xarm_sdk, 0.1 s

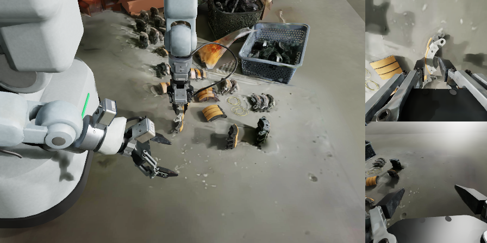R 307 -211 237, 81 12 -57, 14 -99 -1, 101. L 326 151 65, 0 0 -100, -100 -1 0, 27. Camera 314 -770 906, 2 72 -69, 100 -2 0
right.set_servo_cartesian([306.9, -211.1, 237.3, -179.4, -55.3, 7.9])
right.set_gripper_position(850)
left.set_servo_cartesian([326.5, 151.4, 64.8, 179.8, -0.2, -89.5])
left.set_gripper_position(225)

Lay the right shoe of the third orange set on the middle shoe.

left.set_servo_cartesian([328.2, 188.7, 64.7, 179.7, -0.2, -98.5])
left.set_gripper_position(38)
